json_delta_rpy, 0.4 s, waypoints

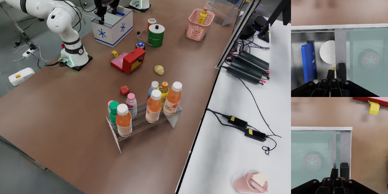R 26 -210 209, 1 0 -100, 2 -100 0, 0. L 21 -32 204, -1 0 -100, 1 -100 0, 1. Camera 867 -1152 877, -24 54 -81, 88 47 5

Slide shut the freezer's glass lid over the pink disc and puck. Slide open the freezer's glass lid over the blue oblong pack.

{"right": {"rotation": {"roll": -0.6, "pitch": 0.6, "yaw": -0.2}}, "left": {"position": {"x": 3.3, "y": -5.2, "z": 4.7}, "rotation": {"roll": 0.4, "pitch": -0.5, "yaw": 0.0}, "grip": 0.00}}
